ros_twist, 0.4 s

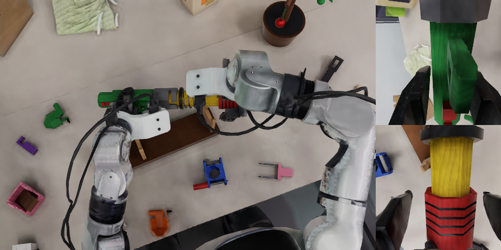R 318 -104 161, 12 10 -99, 94 -34 8, 71. L 386 73 146, 71 -32 -62, -62 13 -78, 30. Camera 66 65 940, 28 -10 -96, -33 -94 0

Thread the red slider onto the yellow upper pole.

right_twist: {linear: {x: -0.008, y: -0.021, z: 0.002}, angular: {x: 0.00, y: 0.01, z: 0.00}}
right_gripper: {position: 0.075}
left_twist: {linear: {x: 0.000, y: 0.000, z: 0.000}, angular: {x: 0.01, y: -0.01, z: 0.01}}
left_gripper: {position: 0.000}
